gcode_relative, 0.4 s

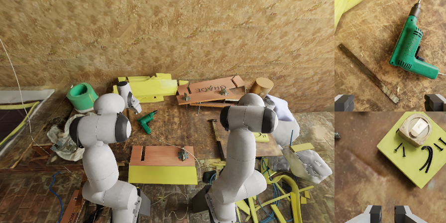R 454 -643 140, 0 0 -100, -83 -55 0, 14. L 598 302 211, 0 -1 -100, -55 -83 1, 76. Camera -117 35 1091, 62 -2 -79, -4 -100 -1

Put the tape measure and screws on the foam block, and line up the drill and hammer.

T1 G91 G1 X0.0 Y0.0 Z0.0 A0.0 B0.0 C0.0 S15.2
T2 G91 G1 X-0.1 Y0.2 Z0.3 A0.0 B0.0 C0.0 S78.0
